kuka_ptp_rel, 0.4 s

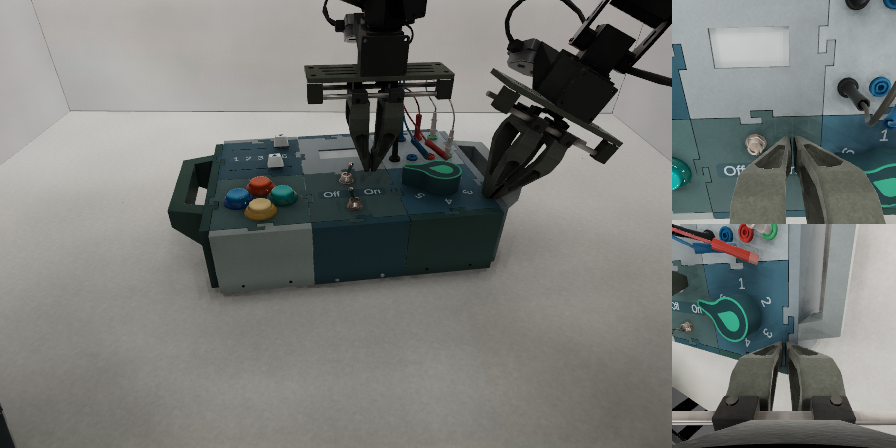R joints 5 14 37 38 43 -30, 305 -160 92, -5 44 -90, 14 -88 -44, 0. L joints -43 33 -4 1 61 -53, 344 -26 105, 0 1 -100, 16 -99 -1, 0. Camera -108 1 333, 82 2 -58, 3 -100 0

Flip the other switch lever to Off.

R: PTP_REL {A1 0.07, A2 -0.25, A3 0.42, A4 0.35, A5 -0.59, A6 -0.39}
L: PTP_REL {A1 1.83, A2 -3.14, A3 5.73, A4 0.02, A5 -2.65, A6 1.76}
